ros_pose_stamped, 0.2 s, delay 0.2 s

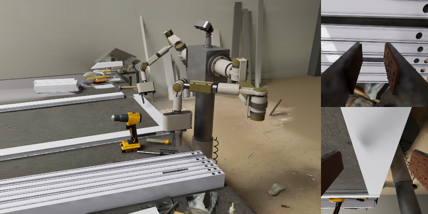R 250 -521 75, -3 49 -87, -100 -2 2, 84. L 420 483 192, -1 1 -100, -100 6 1, 26. Camera 949 1675 865, -32 -88 -34, -94 35 0
right_pose: {position: {x: 0.2500, y: -0.5207, z: 0.0755}, orientation: {x: -0.689, y: 0.679, z: 0.187, w: 0.172}}
right_gripper: {position: 0.0840}
left_pose: {position: {x: 0.4201, y: 0.4833, z: 0.1921}, orientation: {x: 0.687, y: -0.727, z: -0.005, w: 0.000}}
left_gripper: {position: 0.0265}

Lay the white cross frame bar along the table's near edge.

right_pose: {position: {x: 0.2829, y: -0.5585, z: 0.1401}, orientation: {x: -0.688, y: 0.680, z: 0.180, w: 0.176}}
left_pose: {position: {x: 0.4202, y: 0.4832, z: 0.1921}, orientation: {x: 0.687, y: -0.726, z: -0.005, w: 0.000}}
